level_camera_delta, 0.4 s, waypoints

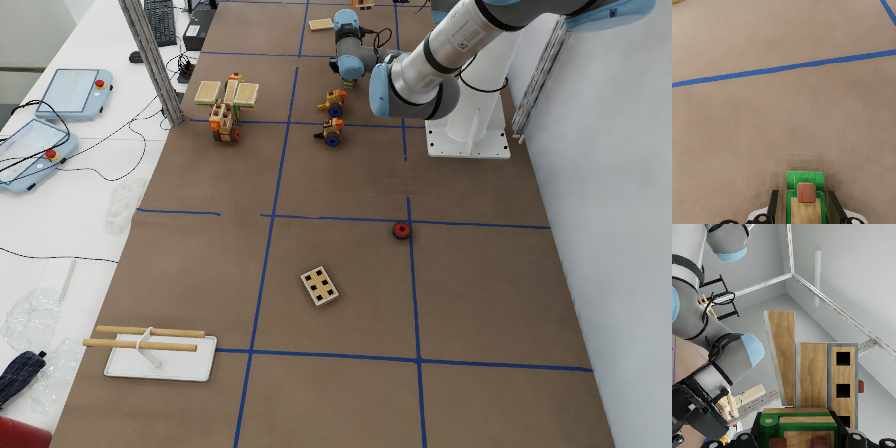R 168 691 1464, -76 -22 -61, -10 -89 44, 64. L 50 983 1360, 8 92 38, 97 1 -23, 45. Camera 1007, 0 82 58, 100 0 0

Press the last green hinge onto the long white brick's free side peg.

R500500500500500500460 L500504502500500500460
